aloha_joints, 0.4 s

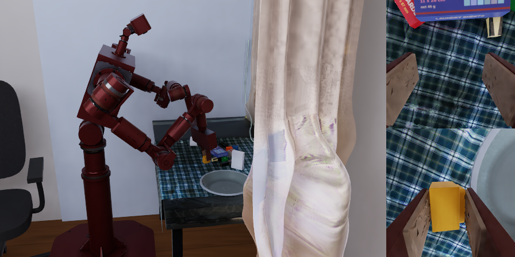R joints 160 -95 -101 -88 8 124 -8, 417 -190 104, 16 7 -98, 42 -91 0, 24. L joints -2 110 -7 -67 -51 98 -99, 420 20 100, 25 7 -97, 27 -96 0, 50. Camera 119 -1829 850, 13 93 -34, 99 -14 0
[-0.029, 1.922, -0.120, -1.174, -0.892, 1.705, -1.732, 0.67, 2.789, -1.663, -1.759, -1.530, 0.135, 2.171, -0.143, 0.32]

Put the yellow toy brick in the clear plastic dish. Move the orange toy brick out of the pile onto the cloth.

[-0.027, 1.796, -0.172, -1.236, -0.882, 1.604, -1.629, 0.57, 2.784, -1.591, -1.708, -1.528, 0.156, 2.158, -0.163, 0.00]
